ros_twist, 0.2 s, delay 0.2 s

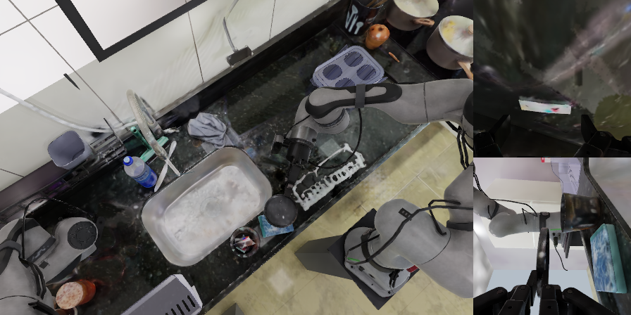R 299 -196 125, -56 82 -3, 2 -3 -100, 10. L 677 481 28, 45 45 -77, -71 70 -1, 83. Camera 254 44 1027, 25 -19 -95, -61 -80 0

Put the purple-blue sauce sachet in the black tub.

right_twist: {linear: {x: 0.000, y: 0.000, z: 0.000}, angular: {x: 0.00, y: 0.00, z: 0.00}}
right_gripper: {position: 0.000}
left_twist: {linear: {x: 0.000, y: 0.000, z: 0.000}, angular: {x: 0.00, y: 0.00, z: 0.00}}
left_gripper: {position: 0.083}
